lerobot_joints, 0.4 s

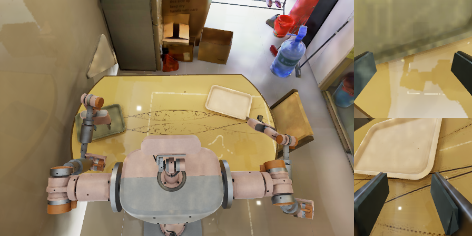R joints 93 -57 -74 -101 52 61 7, 497 -502 88, 77 19 -61, -8 -92 -39, 42. L joints -114 -85 102 -110 -14 132 -19, 447 416 97, -1 -1 -100, 2 -100 1, 78. Camera -193 -1 1250, 52 -3 -85, -2 -100 2
{"right_j1.pos": 92.6, "right_j2.pos": -56.8, "right_j3.pos": -74.1, "right_j4.pos": -100.7, "right_j5.pos": 52.3, "right_j6.pos": 61.1, "right_j7.pos": 6.8, "right_grip.pos": 54, "left_j1.pos": -113.9, "left_j2.pos": -84.9, "left_j3.pos": 102.1, "left_j4.pos": -109.8, "left_j5.pos": -13.8, "left_j6.pos": 132.0, "left_j7.pos": -19.1, "left_grip.pos": 100}

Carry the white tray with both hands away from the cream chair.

{"right_j1.pos": 107.4, "right_j2.pos": -53.1, "right_j3.pos": -75.6, "right_j4.pos": -82.5, "right_j5.pos": 61.8, "right_j6.pos": 71.3, "right_j7.pos": 4.4, "right_grip.pos": 28, "left_j1.pos": -113.9, "left_j2.pos": -84.9, "left_j3.pos": 102.1, "left_j4.pos": -109.8, "left_j5.pos": -13.8, "left_j6.pos": 132.0, "left_j7.pos": -19.1, "left_grip.pos": 100}
